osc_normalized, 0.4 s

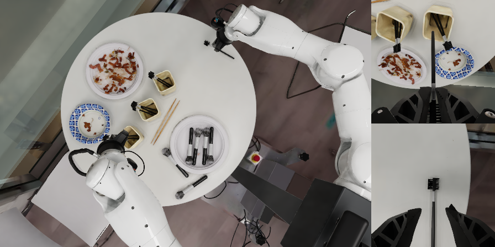R 549 -463 84, 30 -1 -95, -2 -100 0, 29. L 671 98 309, 43 -19 -88, 16 98 -13, 4. Camera 457 -30 1112, 3 -5 -100, -87 -49 0

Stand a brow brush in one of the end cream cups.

[0.005, 0.000, -0.037, 0.001, -0.004, -0.003, 0.18, 0.002, -0.002, -0.053, -0.005, -0.002, 0.002, 1.00]
